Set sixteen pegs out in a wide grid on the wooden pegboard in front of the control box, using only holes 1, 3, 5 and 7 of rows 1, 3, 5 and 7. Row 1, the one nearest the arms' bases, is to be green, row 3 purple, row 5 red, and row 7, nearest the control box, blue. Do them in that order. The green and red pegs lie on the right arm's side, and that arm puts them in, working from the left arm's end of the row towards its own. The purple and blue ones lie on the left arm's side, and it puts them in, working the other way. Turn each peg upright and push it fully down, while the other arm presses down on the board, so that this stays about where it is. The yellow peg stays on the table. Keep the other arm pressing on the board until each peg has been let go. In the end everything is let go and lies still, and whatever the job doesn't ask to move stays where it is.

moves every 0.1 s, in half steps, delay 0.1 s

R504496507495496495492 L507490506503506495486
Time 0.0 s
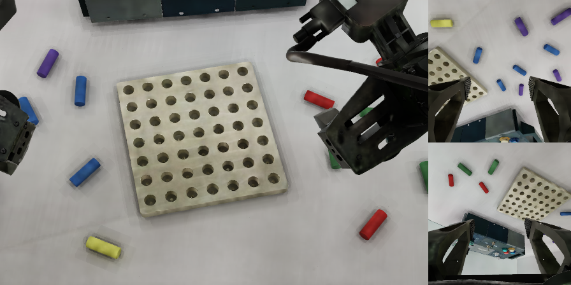C567 R535629316481589540421511439068 L447638310501598521407493536068

R509492513492490490492 L512482511506514491486
R509484521491488487500 L515476516509514490492
R506492524493490488492 L519484523511512488486
R508504525493490488493 L524494528512512486486
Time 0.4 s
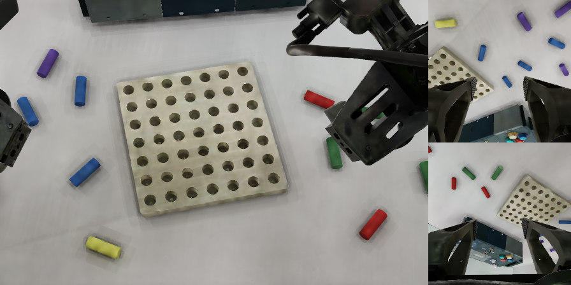C567 R537630317485593534426513434059 L448637310506597522410496543052

R508514525492490490500 L525500533512512486492
R508514527494490490500 L525504531511512488500
R506510524496492491500 L522504526509510490500
R504510524496490491492 L523506524509512490486
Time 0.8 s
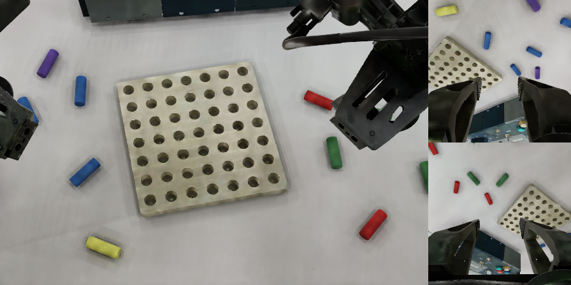C567 R539633320490596528431514429054 L452638314515595527414499551042

R506514524494490490492 L521510524509512488486
R508516525495490488495 L523512524509512488492
R510516525493490488500 L521514524507510487500
R506512524494490490500 L518512519507508489500
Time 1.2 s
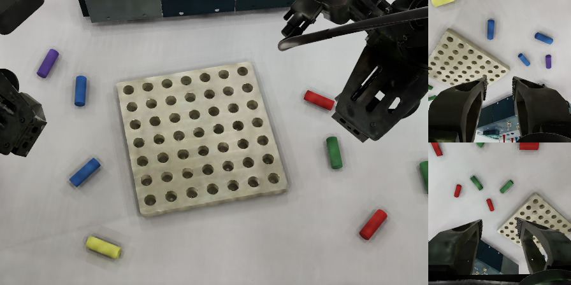C567 R541638323496597522437514424046 L456640318524593530420502559029

R506512524494490490493 L518512519507508489486
R506514524495488488493 L518512519507510489486
R508516525495488488500 L518514519507510489492
R508516525495488488500 L518514521507508487500
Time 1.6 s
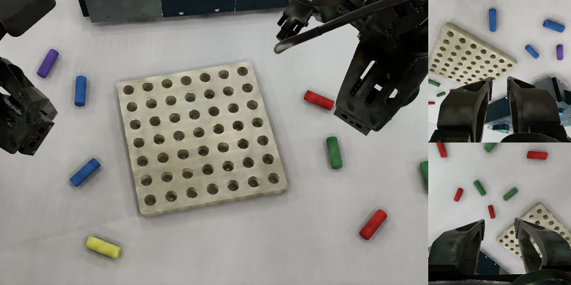C567 R543642326501599516443514419040 L459643321531590531425503566016

R506512524496490491500 L516512518507506489500
R506512524496490491492 L517510516505506489491
R508514525495490488492 L517512516507508489491
R508516525495490488495 L518512519507508489500
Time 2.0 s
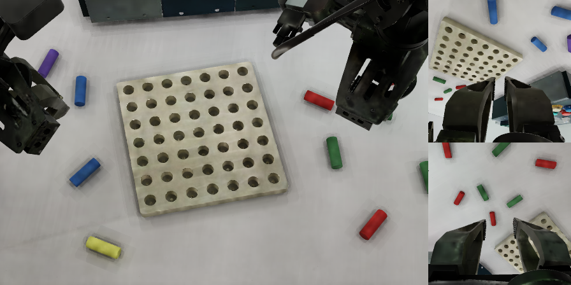C567 R545647328507599511449514415034 L462645323539587532430505572007

R506518524495488488500 L518512521507508489500
R507514522497490489500 L516508518505508489500
R507512522497490489500 L516508520507508489500
R507514522495488488500 L519508523509508488500
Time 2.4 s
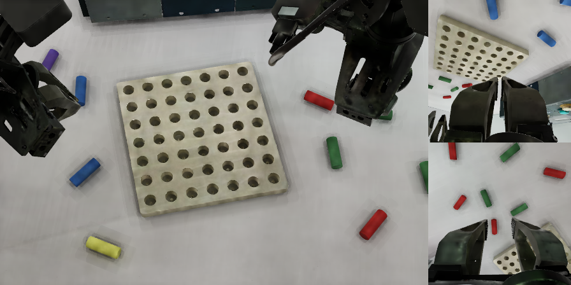C567 R547651331514599507455513411031 L465649325545584531436506577003

R507516522493488488500 L521508526509510488500
R506516524495488488500 L521508526508510485500
R505512522496488491500 L519508523507510487500
R507514522496490491500 L519508523507510487500
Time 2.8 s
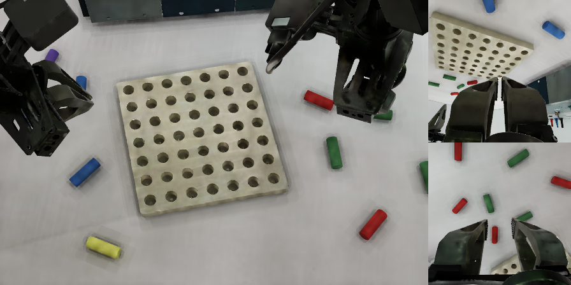C567 R549656333521598502463510408031 L468652328553579531443506582003

R507516522495490488500 L521510524509510488500
R507516522495488488500 L521512526510512486500
R507516522495488488500 L522512526510512486500
R503510519496490491500 L517506523507510487500
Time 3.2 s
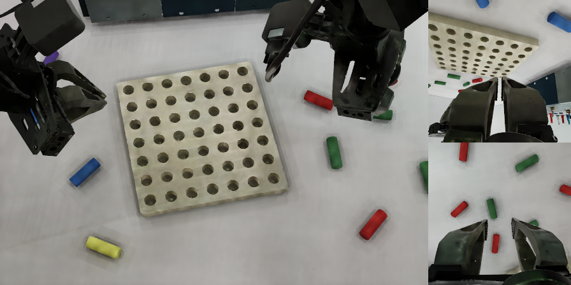C567 R550661335528596499469508405031 L471656331560575529451505587003

R502508517496490491500 L518508521507510487500
R500506516498490493500 L520510521509512488500
R501506515498490493500 L519512523510512486500
R498506516498492493500 L520514521510514486500
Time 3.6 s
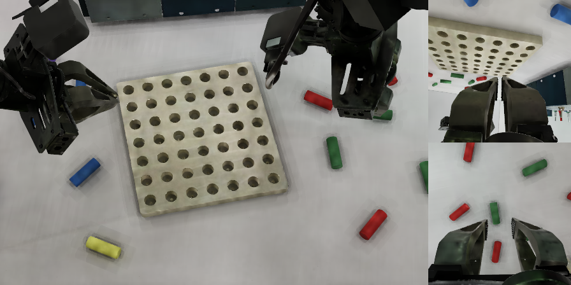C567 R552665337533594496474505404031 L473659333566570527458505591003

R496502516499492494500 L514508518509510488500
R497500514499492494500 L516508518509510488500
R495500513499492494500 L516512518509512488500
R493500513499492496500 L518514519510514486500
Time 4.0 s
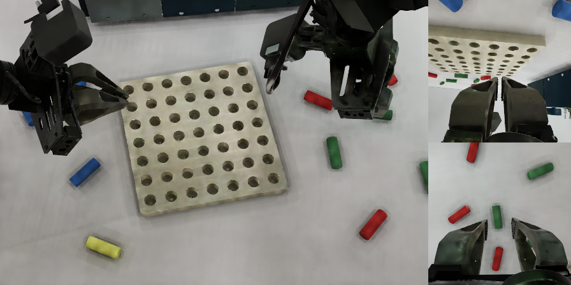C567 R553668338537593494477504403031 L476663335573564524466503594003

R491498510499492496500 L513510515509510488500
R491496510501492496500 L513508514509510488500
R491496510501492496500 L513510514509510488500
R491494510500492498500 L511506513507508489500
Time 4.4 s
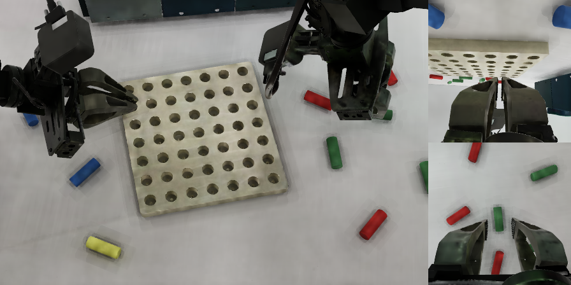C567 R554670338540591493479502402031 L478668336578559521474501596003

R491490510502494499500 L509504513506504493500
R490488508 L510504511505504495500
R490486508 L510502511505502495500
R490486508 L512502509
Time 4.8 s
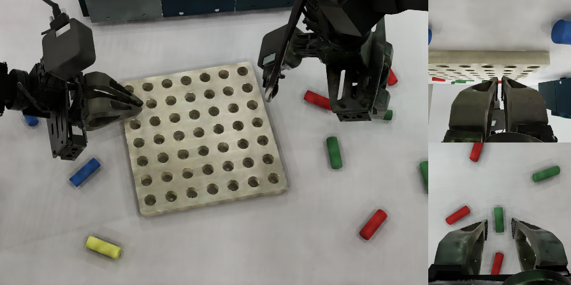C567 R554671339541591493481501402031 L479671337580557519477500597003

R490486508 L513500507
R492488508 L510496509
R495490505 L511496507
R497490505 L511498507
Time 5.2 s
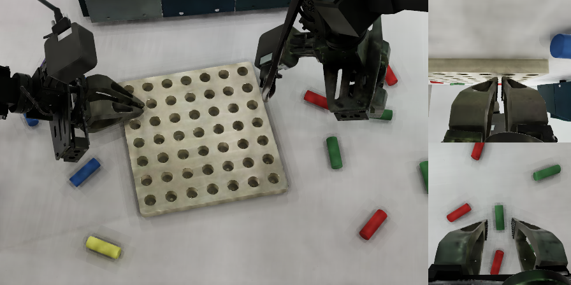C567 R553670339542591494482502402031 L479673337581556520476500597003

R497492505 L511500505
R499494504 L509504504
R500496502 L508504502
L506506499
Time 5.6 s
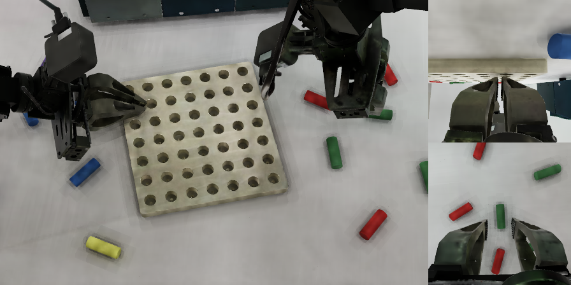C567 R553670339541591495482503402031 L479673338581554520477499597002

L505510495497502503500
L504510493
L504512491
L502516490497500505500
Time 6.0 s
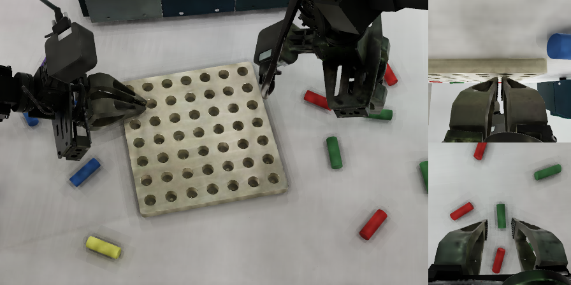C567 R553669340541591495482503402031 L480673338582554520477499597002

L503520488495500505500
L501522486495502505500
L502526484494502507500
L501524486494500507500
L501524486494500507500
L502524484494502507500
L502524484494502507500
L502524484494502507500
L502526484494502507500
L501524486494500507500
L502524484494502507500
L502524484494502507500
L501524486494500507500
L501524486494500507500
R502512500497496495500 L502524484494502507500
R504522501492492492500 L499524485494502507500
R504534499490490489500 L502524484494502507500
R503540495490490489500 L501524486494500507500
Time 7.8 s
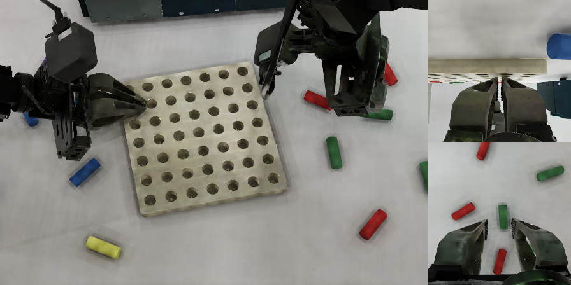C567 R553670340543590495484502401031 L480673338582554520477499597002

R502530492492492492500 L502526484494500507500
R499528494495494495500 L502524484494502507500
R499526496497496497500 L502524484494502507500
R501528494 L502524484494500507500
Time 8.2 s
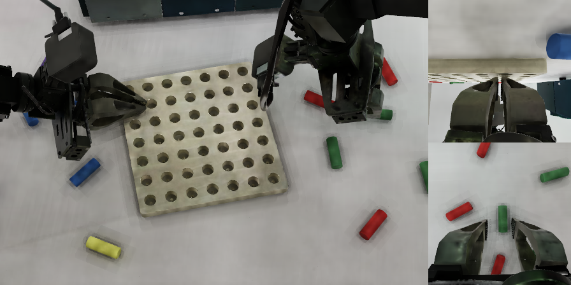C567 R553674340547588494488500401031 L480673338582554520477498597002

R499528494 L502524484494502507500
R499526494 L502524484494502507500
R500526492 L502524484494500507500
R500524490 L502524484494502507500
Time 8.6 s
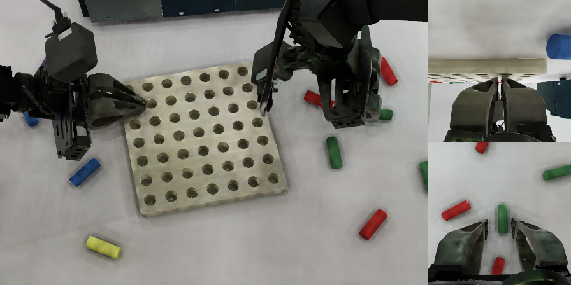C567 R554676340547588494489500401031 L480673338582554520477498597002

R500520490 L502524484494502507500
R503516488 L502524484494500507500
R503516488 L502524484494502507500
R503516488 L501524486494502507500
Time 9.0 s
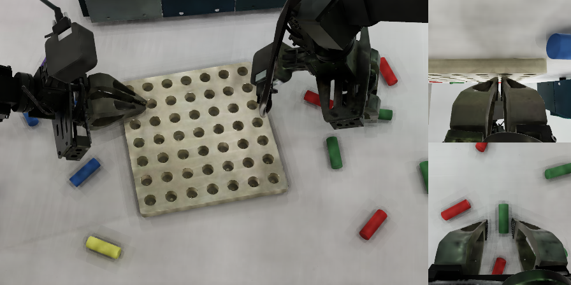C567 R553677340547588495489500401031 L480673338582554520477498597002

R501518488 L502524484494500507500
R503516488 L502524484494502507500
R503516488 L502526484492502506500
R503516488 L502524484494502507500
R501508488 L502524484494502507500
R501500488 L501524486494502507500
R501500488496500499469 L502524484494502507500
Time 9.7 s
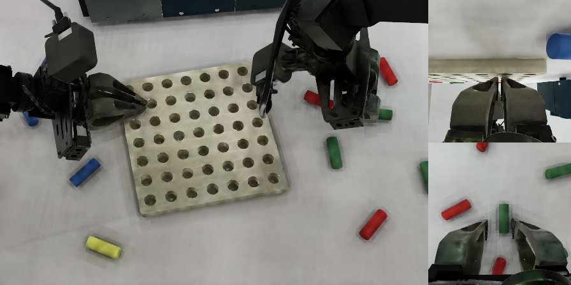C567 R553677340547588495489501401031 L480673338582554520477499597002

R498502489496500499469 L502524484494500507500
R498502489496500499484 L502524484494500507500
R500502490496500499489 L502524484494502507500
R500502492498498500489 L500524484494500507500
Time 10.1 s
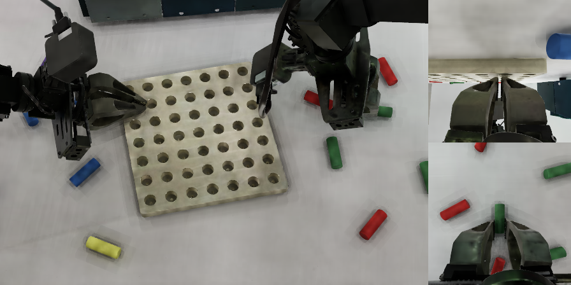C567 R553677340547588495488500401012 L480673338582554520477499597002

R501502494498498500489 L501524486494500507500
R500482492497498505490 L502524484494502507500
R494460490497498512490 L502524484494502507500
R476442488498498526490 L502526484492500506500
R459436484499498537490 L502524484494500507500
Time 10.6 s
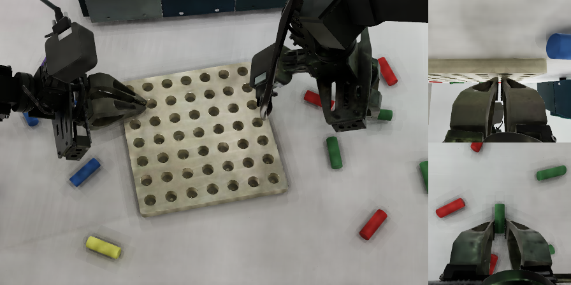C567 R552674337543590493491497400012 L480673338582554520477499597002

R446446477500498543490 L502524484494502507500
R437454472499498545490 L502524484494502507500
R459472484499500529490 L502524484494500507500
R455478481499500529490 L501524486494500507500
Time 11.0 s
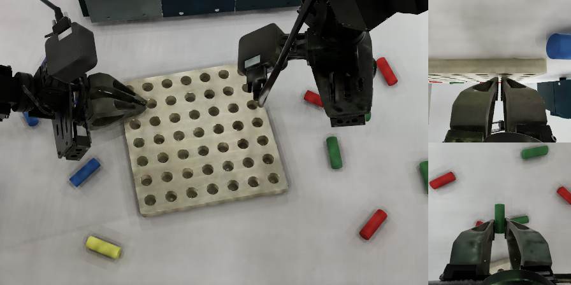C567 R542665333521597492495493400012 L480673338582554520477499597002

R443478474498498534490 L502524484492502506500
R457482483500500527490 L502524484494502507500
R449484479499500529490 L502524484494500507500
R437484470497498536490 L502524484494500507500
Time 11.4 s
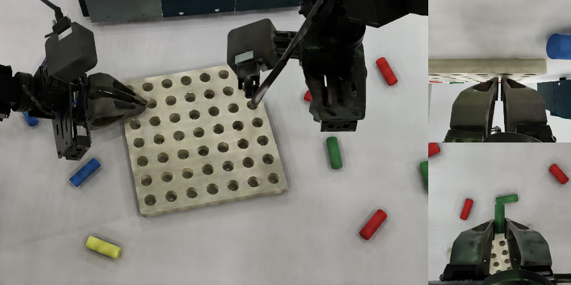C567 R535662329505599491498491400012 L480673338582554520477499597002

R451486480499500529490 L502524484494502507500
R448486479499500529490 L500524484494500507500
R437488472498498534490 L502524484494500507500
R451488480500498527490 L502526484494502507500
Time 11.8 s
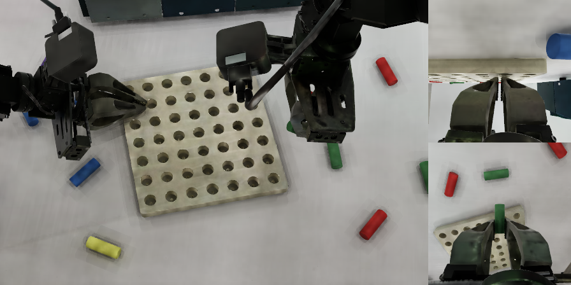C567 R525661324487598489502489401012 L480673338582554520477499597002

R446490477499500529490 L502524484494502507500
R435490470497498536490 L502524484494502507500
R449490479497500528490 L502524484494500507500
R446492478497502528490 L502524484494500507500
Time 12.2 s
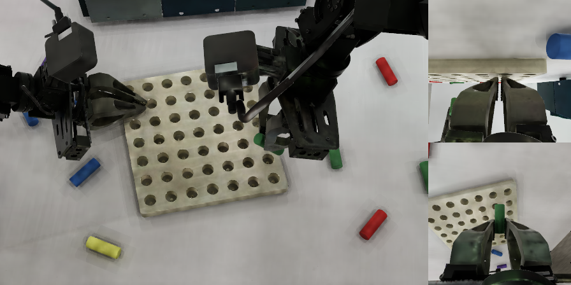C567 R516659319469594487507489401012 L480673338582554520477499597002

R437492472498500534490 L502524484494500507500
R451494480498500526490 L502524484494502507500
R446496477495502528490 L502524484494502507500
R437500470495500536490 L501524486495500505500
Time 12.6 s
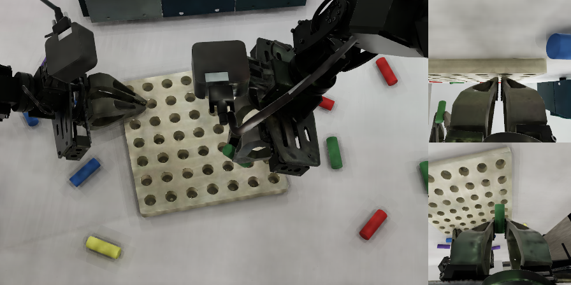C567 R507658315453587485511489401012 L480673338582554520477499597002

R452504476496500526490 L502524484494500507500
R451510474491502527490 L502524484494502507500
R439512471492500533490 L502524484494502507500
R454512476492500525490 L502524484492500506500
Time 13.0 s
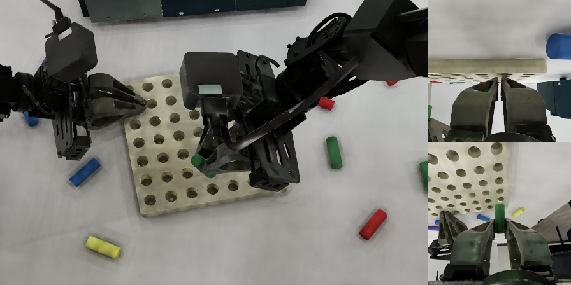C567 R497658311438577484516492402012 L480673338582554520477498597002

R456516477492502523490 L501524486494500507500
R458520479492500525490 L501524486494500507500
R465518481491500518490 L502524484494502507500
R472522487492502517490 L502524484494502507500
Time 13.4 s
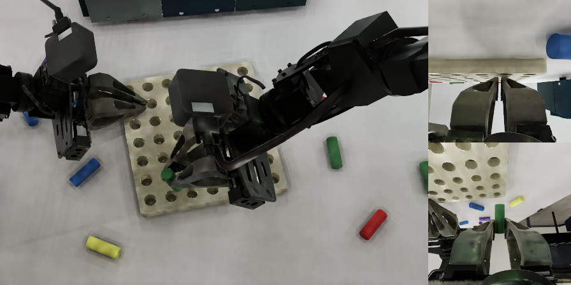C567 R490659307428566481519493402012 L480673338582554520477498597002

R475524492494500517490 L502524484494500507500
R483520496495502513490 L502524484494500507500
R488520499496502509490 L502524484494502507500
R489520503497502505490 L502524484494502507500
